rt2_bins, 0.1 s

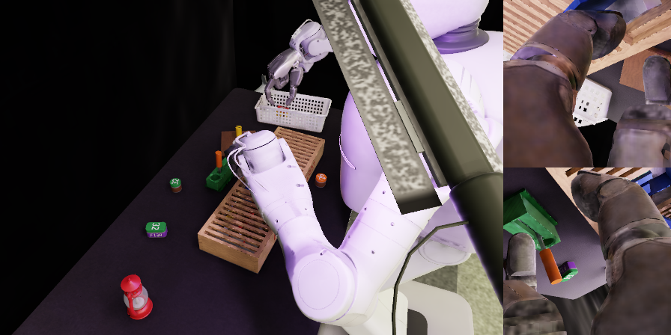R 419 -243 170, -12 32 -94, -94 -34 0, 36, tips -50 -72 200, -47 -116 200, -26 -77 96, -5 -81 91, 14 -87 80. L 377 50 134, -7 -36 -93, 97 -22 1, 20, tips -41 81 194, -40 110 194, -22 72 103, -2 75 100, 16 82 88. Camera 82 756 804, 30 -69 -66, -91 -40 1

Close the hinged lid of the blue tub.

0 128 128 128 128 128 128 151 128 128 128 128 128 128 128 128 128 128 128 128 128 128 128 126 128 126 128 128 128 198 128 128 128 128 128 128 128 128 128 128 128 128 128 128 128
